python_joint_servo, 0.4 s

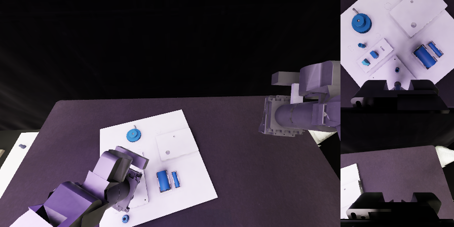R joints -10 89 80 -47 1 0, 362 -315 169, 56 -11 -82, -18 -98 1, 21. L joints -29 80 49 -38 -1 0, 228 124 48, 31 -16 -94, -48 -88 -1, 13. Camera 166 -20 565, 58 -2 -81, -7 -100 -3
right.servo_j([-0.171, 1.545, 1.395, -0.813, 0.009, 0.003])
right.gripper.move(0.021)
left.servo_j([-0.513, 1.399, 0.855, -0.665, -0.014, -0.006])
left.gripper.move(0.013)

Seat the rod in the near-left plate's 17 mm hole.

left.servo_j([-0.504, 1.399, 0.844, -0.646, -0.007, 0.010])
left.gripper.move(0.000)
